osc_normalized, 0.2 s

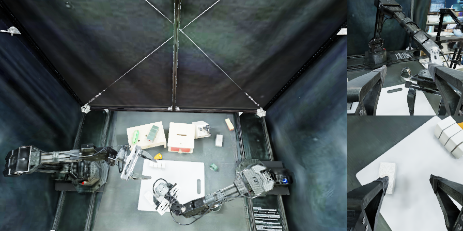R -91 66 95, 42 58 -70, 77 -63 -6, 61. L -20 88 311, -29 -96 3, -95 30 7, 61. Camera -168 8 1128, 45 -1 -89, 2 -100 2

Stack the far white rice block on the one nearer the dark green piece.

[-0.063, 0.049, -0.054, -0.057, 0.007, -0.051, -1.00, 0.004, 0.003, 0.001, 0.000, 0.000, 0.000, -1.00]
